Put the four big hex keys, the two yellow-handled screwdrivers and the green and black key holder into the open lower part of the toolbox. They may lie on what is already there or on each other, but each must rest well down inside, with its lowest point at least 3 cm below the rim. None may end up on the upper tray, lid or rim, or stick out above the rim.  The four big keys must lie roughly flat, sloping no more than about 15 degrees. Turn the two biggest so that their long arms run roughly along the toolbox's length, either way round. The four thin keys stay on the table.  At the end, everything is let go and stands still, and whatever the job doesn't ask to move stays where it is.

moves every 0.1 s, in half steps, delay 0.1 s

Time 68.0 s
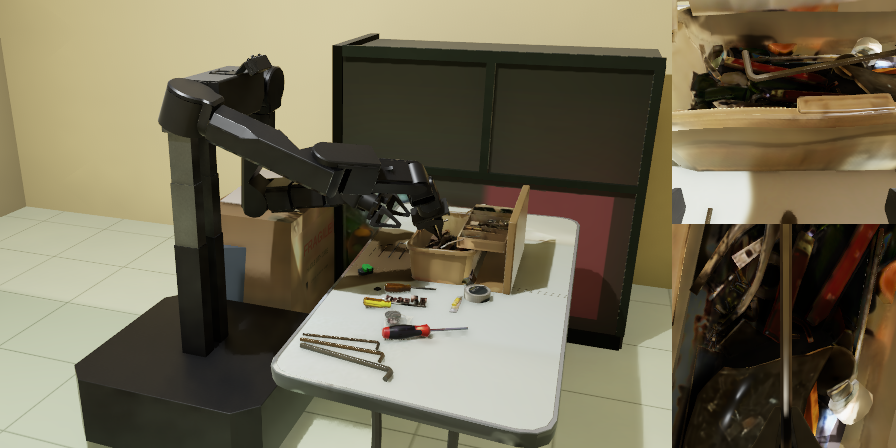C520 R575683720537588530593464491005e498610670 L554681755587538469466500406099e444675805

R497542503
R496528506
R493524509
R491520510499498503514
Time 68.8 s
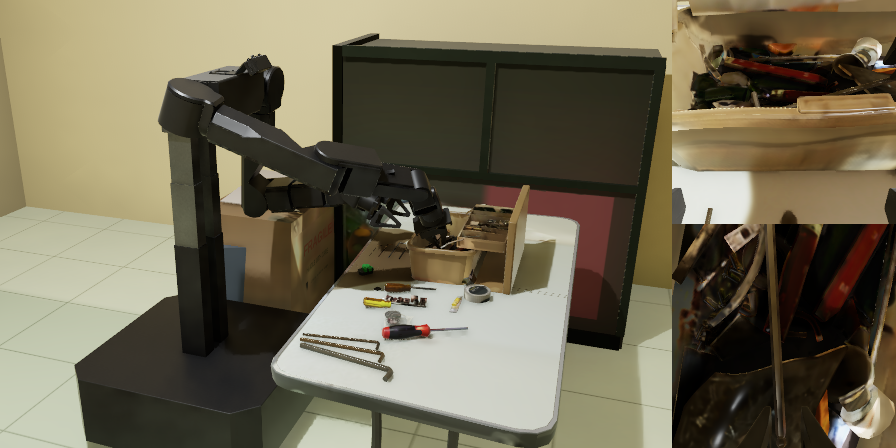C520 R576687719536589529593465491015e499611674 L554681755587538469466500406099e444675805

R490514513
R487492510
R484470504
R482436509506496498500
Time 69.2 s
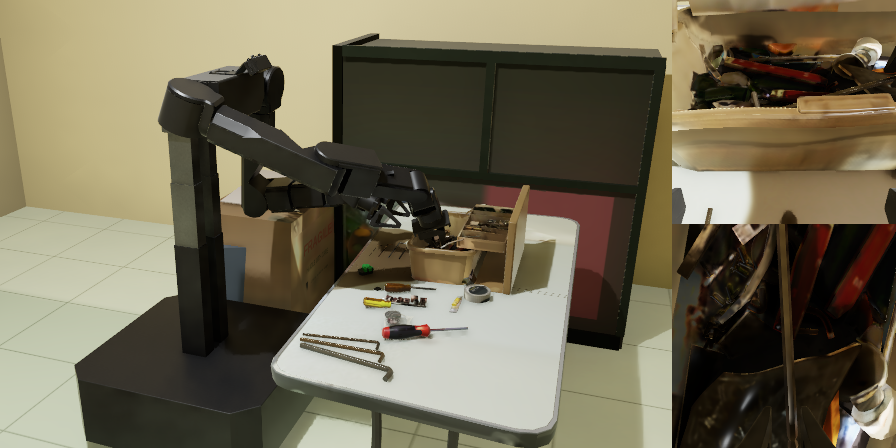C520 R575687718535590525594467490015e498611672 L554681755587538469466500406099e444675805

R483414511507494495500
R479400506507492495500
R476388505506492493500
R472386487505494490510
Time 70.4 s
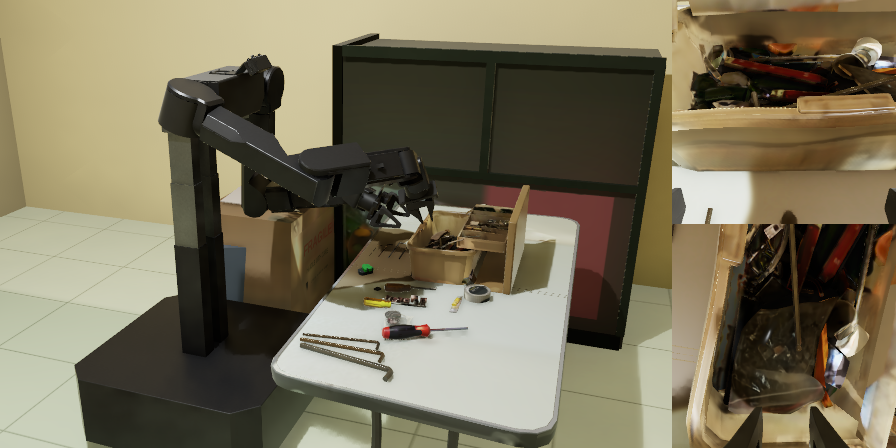C520 R565663713535589528594467490023e491609651 L554681755587538469466500406099e444675805

R500488504
R495504498
R496508495
R498506494
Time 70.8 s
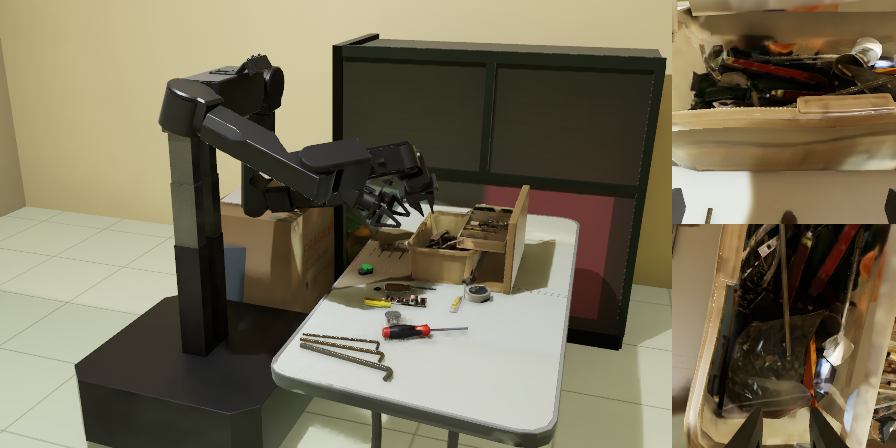C520 R565661714536589529593466491023e492608651 L554681755587538469466500406099e444675805

R498504494
R499502496
hold
hold
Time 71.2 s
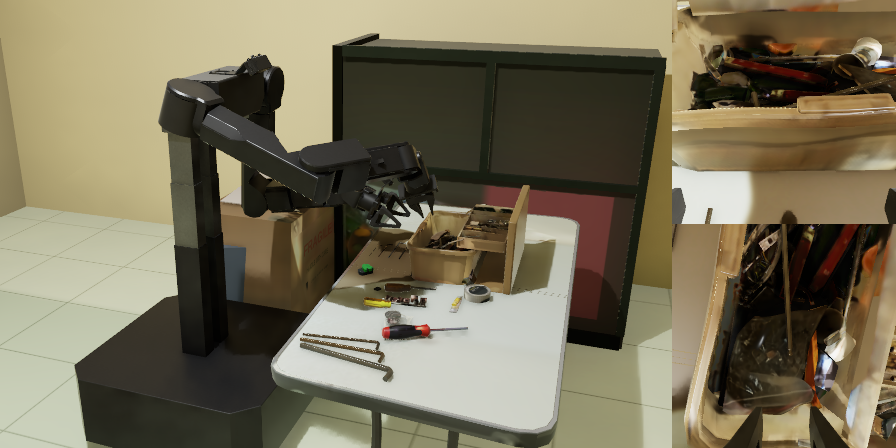C520 R565662713536589528593466491023e490610649 L554681755587538469466500406099e444675805

hold
R497504499503502501500e497508497
R493512492511510502500e483528483
R483526479524524501500e460558464
R470544456534538504500e433590444
R457554433540546508500e406608435
R448552411542556508500e382614434
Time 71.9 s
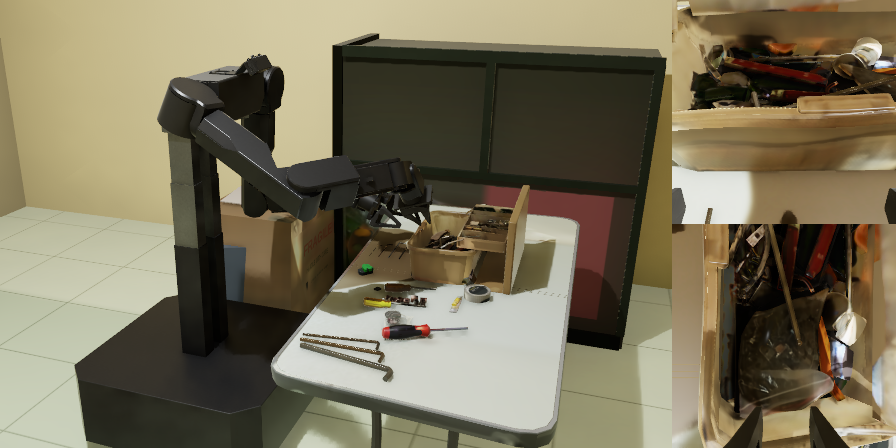C520 R561669705542583536588473461023e478622641 L554681755587538469466500406099e444675805

R435550382542566508500e356612432
R411550354538572509500e330600433
R391548330530576512500e313580439
R370536321521576511500e306556447
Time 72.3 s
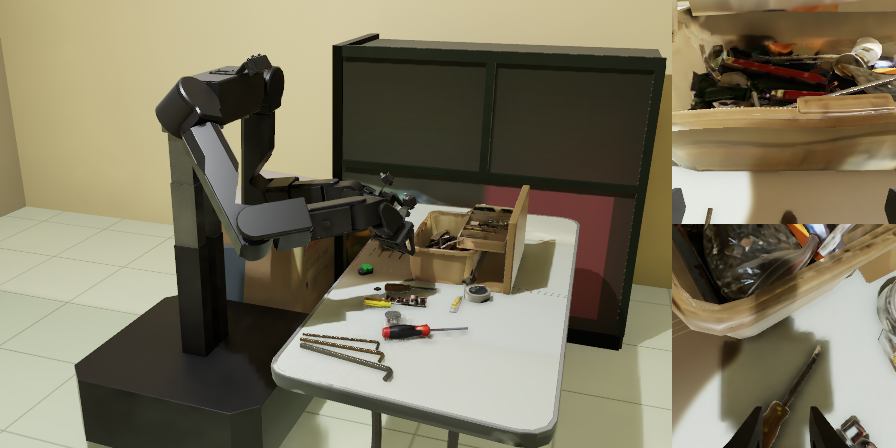C520 R545681676554578531555494417023e448640628 L554681755587538469466500406099e444675805

R356520322514574509500e307528455
R346502335510566509500e314502463
R348486351504558509500e331480469
R358470373499552509500e355464475
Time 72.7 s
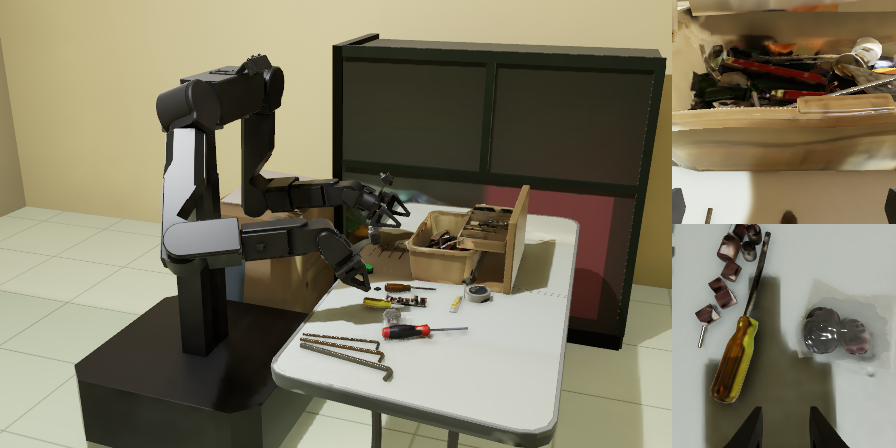C520 R515685640557582507507504400023e413643620 L554681755587538469466500406099e444675805

R376460400494542507500e381454480
R402460429493530505500e409456486
R429466455497520503500e436464490
R460476475498512501500e464478495
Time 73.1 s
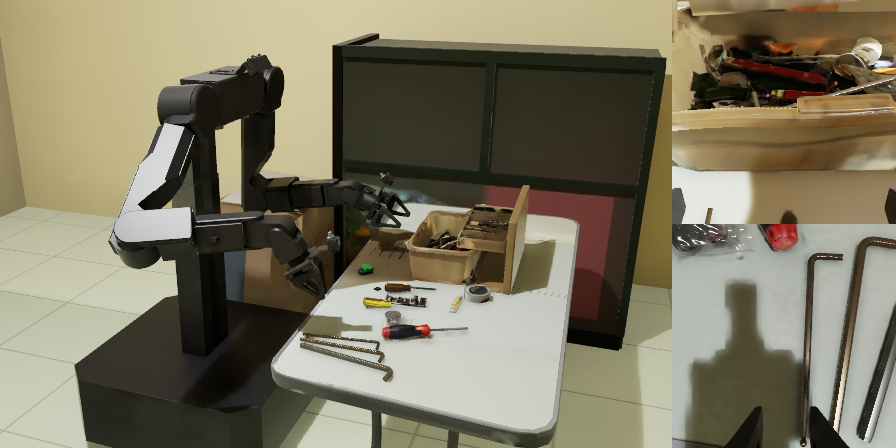C520 R494678623552585491482501402023e394636617 L554681755587538469466500406099e444675805

R483488489e484490498
R496496500
hold
R497500497
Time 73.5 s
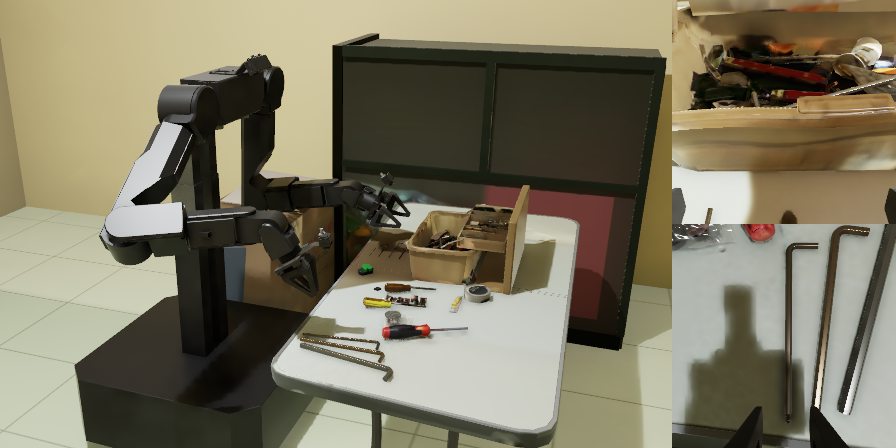C520 R492677622552585489480500402024e390634616 L554681755587538469466500406099e444675805

R497500497
R497500497
hold
hold
hold
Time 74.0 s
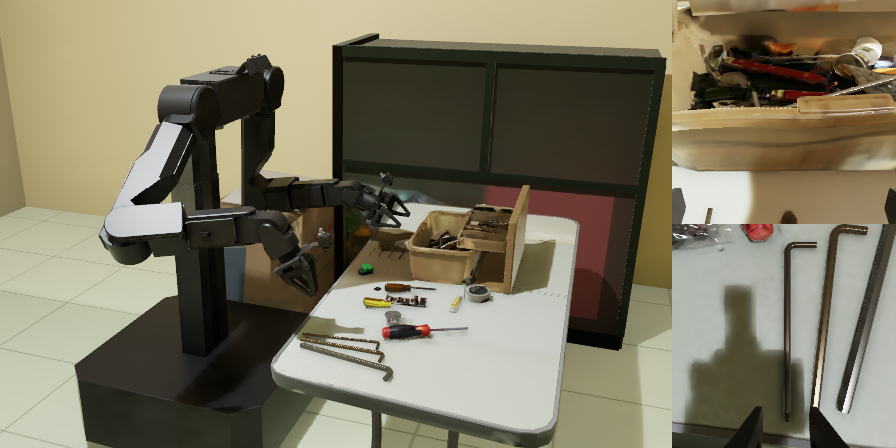C520 R492677622552585489480500402024e391634616 L554681755587538469466500406099e444675805

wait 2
R513524499501500508500
R526546496502500516500
R541562490503502520500
R539578479507508523500
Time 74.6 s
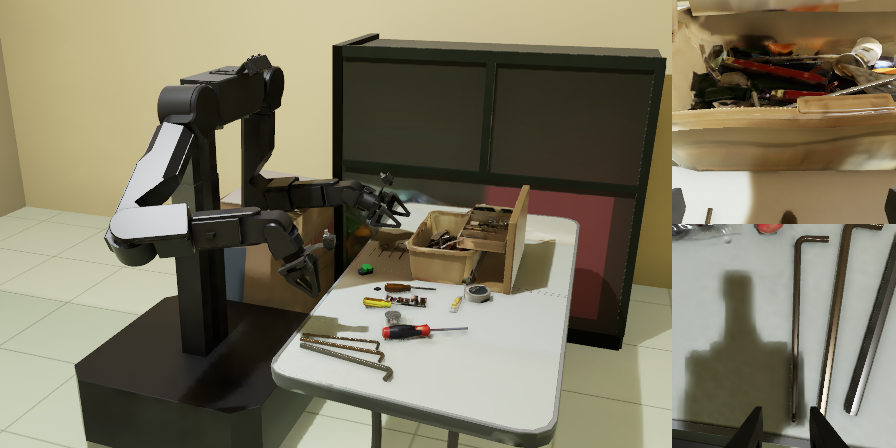C520 R495680624546588491483500402024e396636616 L554681755587538469466500406099e444675805

R532582477505508524500
R530580478504508522500
R522576481502506516500
R510576481500506511500
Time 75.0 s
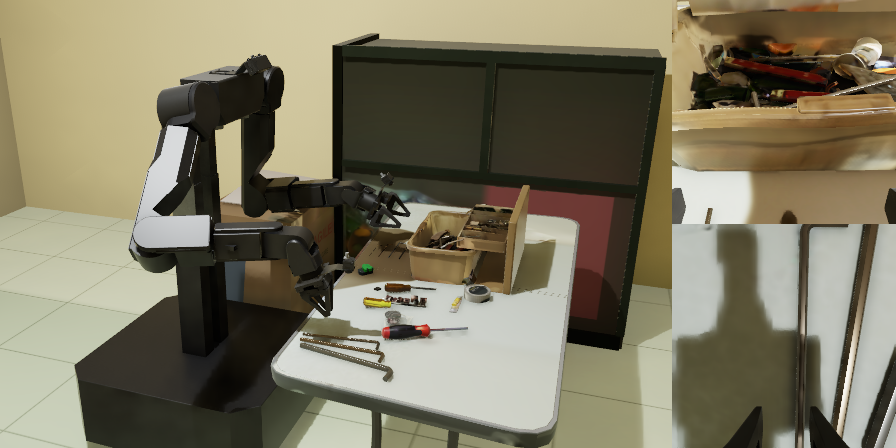C520 R501692623535593494482500402024e405641618 L554681755587538469466500406099e444675805

R501564485501506508500
R499550487501506508500
R500538489500504506500
R500532489
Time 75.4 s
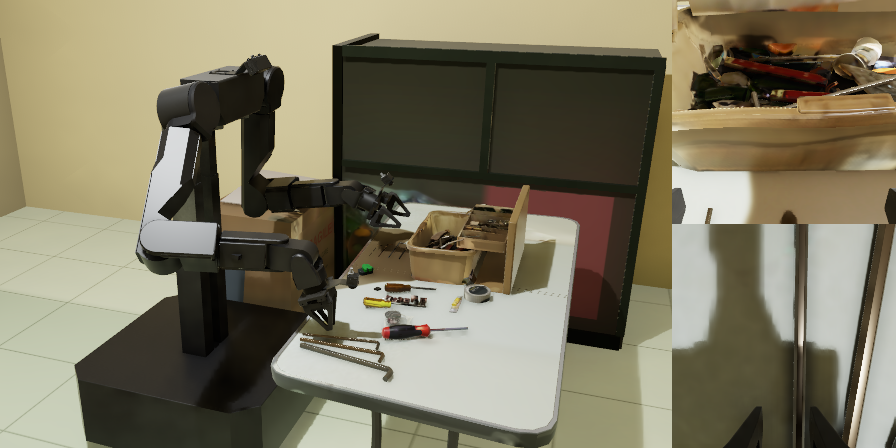C520 R501699622534594494481500402024e407643619 L554681755587538469466500406099e444675805

R500530489
R501530491
R500530494500504504500
R500530494
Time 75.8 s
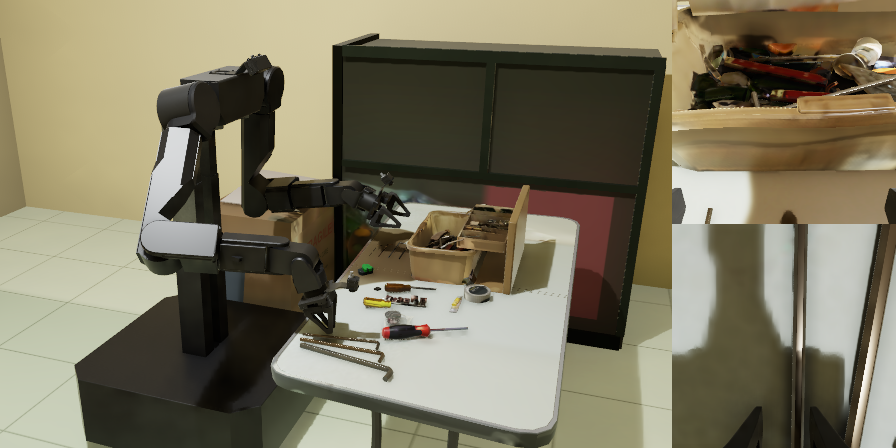C520 R501700622534594493481500402024e408643619 L554681755587538469466500406099e444675805

R497528493502504506500
R496528491500504506500
R483526494500504504500
R467526498501504504500
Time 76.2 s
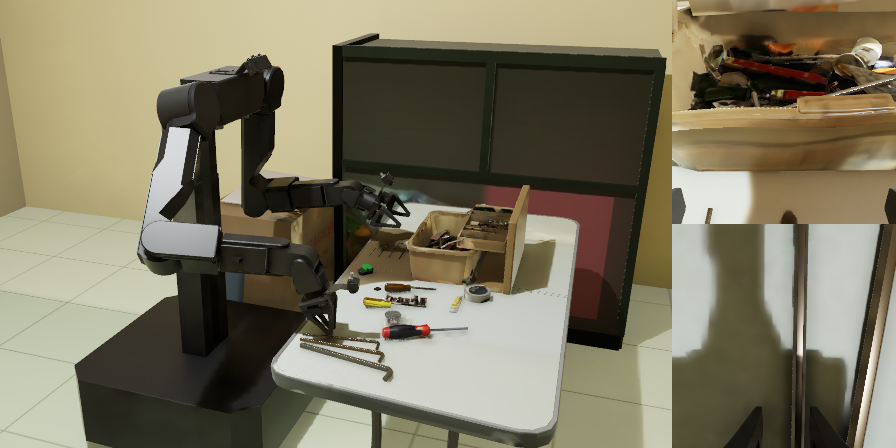C520 R501701621535594493481500402024e407644620 L554681755587538469466500406099e444675805

R455524500500504506500
R453512501
R500500500500500500500
R500500500500500500500
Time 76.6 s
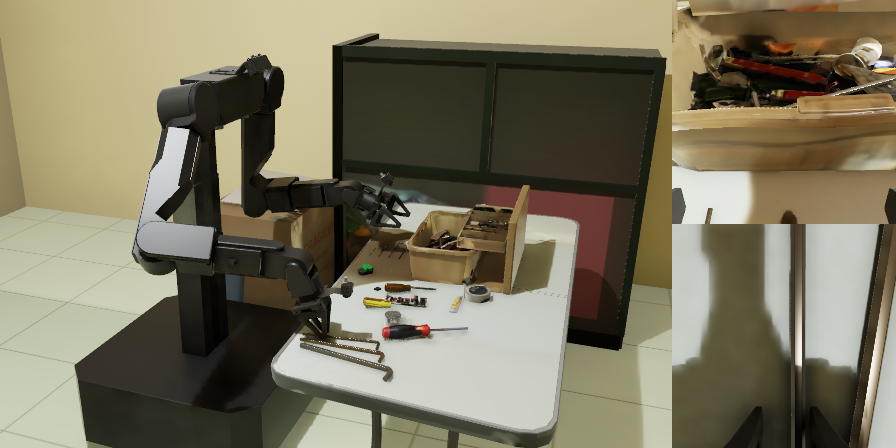C520 R496703622532594493480500402024e405644620 L554681755587538469466500406099e444675805

R512498493
R504506499
R504508500
R504508500
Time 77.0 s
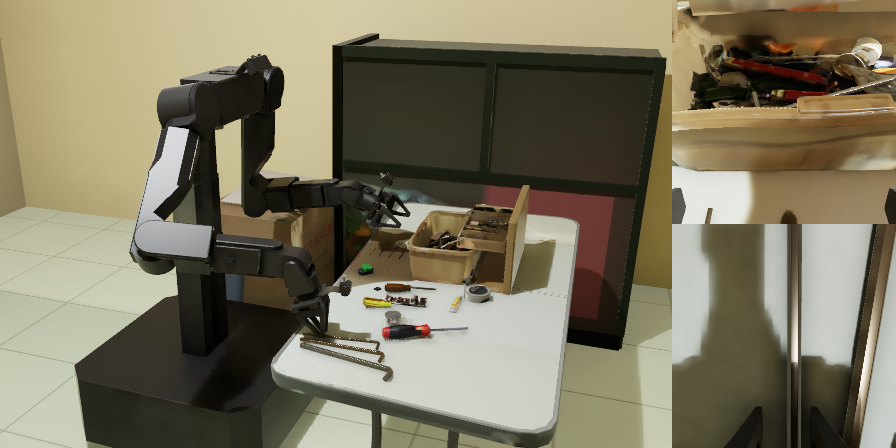C520 R497702622533594493480500402024e404643620 L554681755587538469466500406099e444675805

R492508501501502502495
R477510502501502504495
R465510505501500504495
R462504506
R471506503
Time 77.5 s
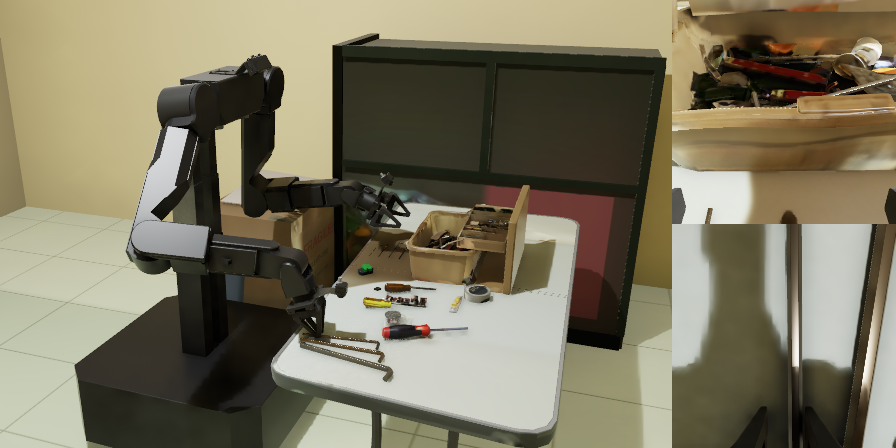C520 R493703623533594493479500402018e402643620 L554681755587538469466500406099e444675805

R484508502
R492510501
R492512501
R491514499
R491514499
R491514499
R490514497
R492514497
R492514497
R492512497500502504493
R493512498499500503493
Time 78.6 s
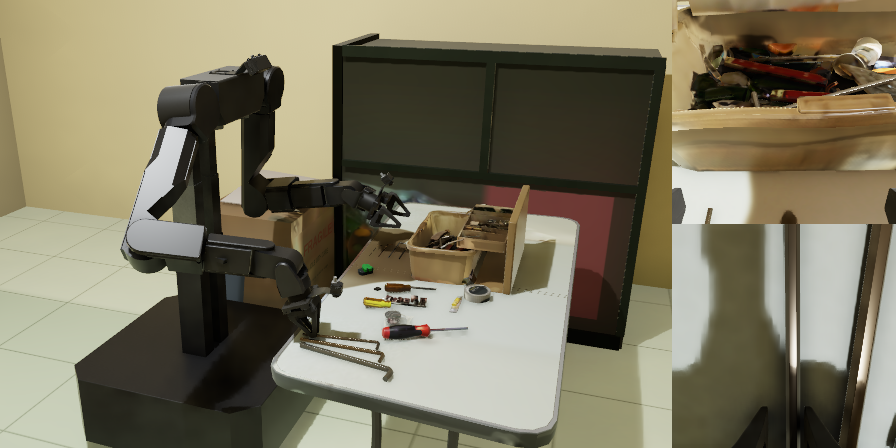C520 R492703623533594493479500402015e400642620 L554681755587538469466500406099e444675805

R493510498501500502490
R493510498501500504492
R493510498500500504495
R493510498499502503495
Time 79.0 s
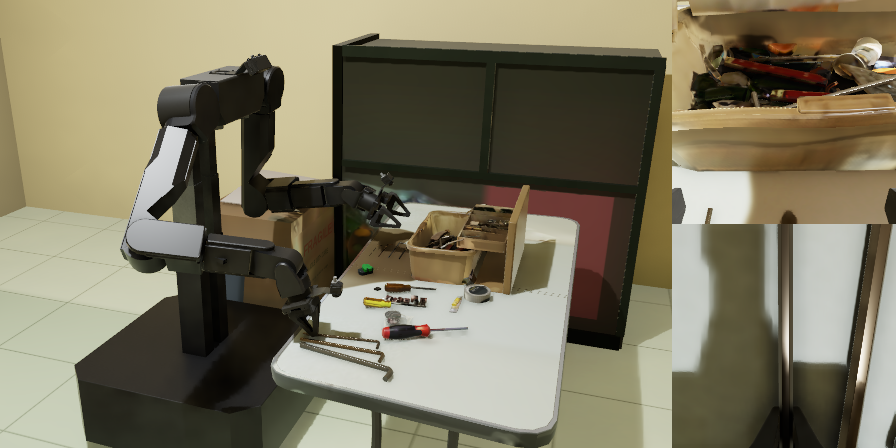C520 R492703623534594493479500402006e399642620 L554681755587538469466500406099e444675805

R495510498501502502495
R494498500
R493486498
R496460500
R498434501
R509406501498496494494
